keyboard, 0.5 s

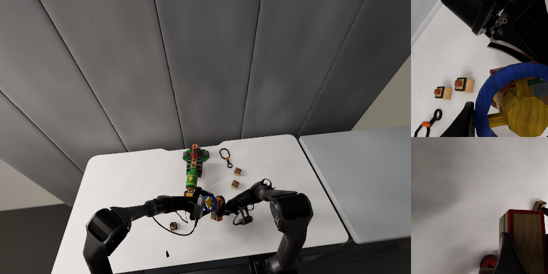R 50 922 324, -67 73 -16, -63 -66 -40, 31. L -8 876 355, 80 55 23, -22 64 -73, 78. Camera 1007, -2 76 65, 100 3 0

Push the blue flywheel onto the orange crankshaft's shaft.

R> x31 L> d2 f2 w1 x40
